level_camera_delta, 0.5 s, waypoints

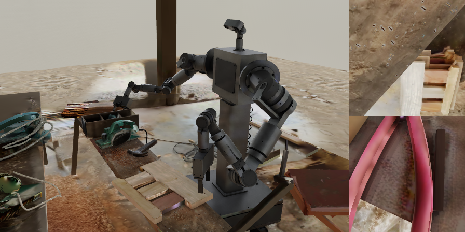R -484 871 2416, -38 73 -57, -81 3 59, 96. L 134 758 1186, 5 100 -1, 39 -1 92, 96. Camera 935, 0 34 94, 100 0 0

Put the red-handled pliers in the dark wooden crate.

R478535474500502500430
